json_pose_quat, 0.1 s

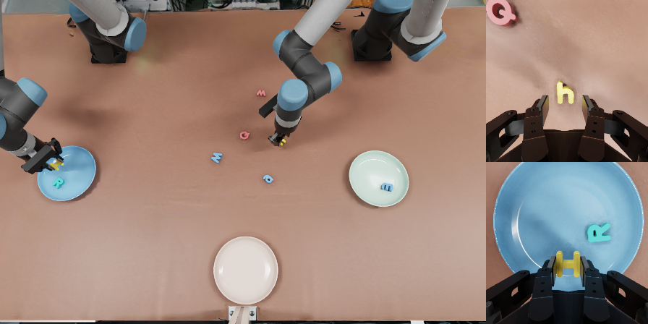R 512 -623 59, 0 0 -100, 77 -64 0, 28. L 418 154 44, 0 0 -100, -69 73 0, 42. Camera 868 39 1048, -34 -2 -94, 0 100 -2
{"right": {"position": [0.512, -0.623, 0.059], "rotation": [0.000, 0.905, 0.425, 0.002], "gripper": 0.028}, "left": {"position": [0.418, 0.154, 0.044], "rotation": [0.000, 0.371, -0.929, -0.002], "gripper": 0.042}}

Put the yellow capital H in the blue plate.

{"right": {"position": [0.512, -0.623, 0.044], "rotation": [0.000, 0.905, 0.426, 0.002], "gripper": 0.000}, "left": {"position": [0.417, 0.154, 0.031], "rotation": [0.000, 0.370, -0.929, -0.003]}}
